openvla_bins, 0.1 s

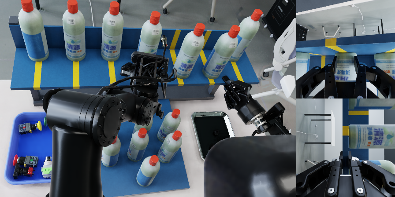R 265 -62 920, -48 -77 42, 17 -55 -82, 14. L -12 -105 854, -1 -42 91, -98 -17 -9, 42. Camera 994, 17 -55 -82

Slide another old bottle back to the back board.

128 128 128 128 128 128 0 127 125 130 128 128 128 121
